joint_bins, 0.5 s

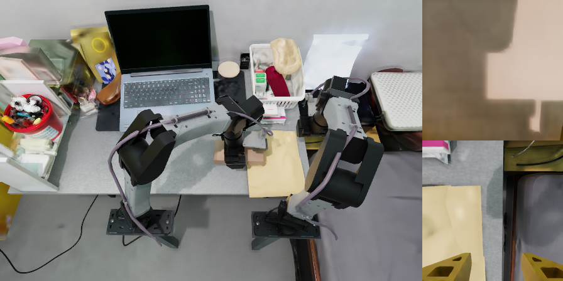R joints -19 89 60 -51 -2 -20, 291 -324 90, 19 -3 -98, 1 -100 3, 39. L joints -51 110 81 -55 8 38, 222 -81 74, -2 -17 -99, -100 1 2, 80. Camera -139 -17 857, 46 3 -89, 2 -100 -2

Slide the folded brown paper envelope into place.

132 132 123 139 125 133 109 128 127 128 128 129 129 189
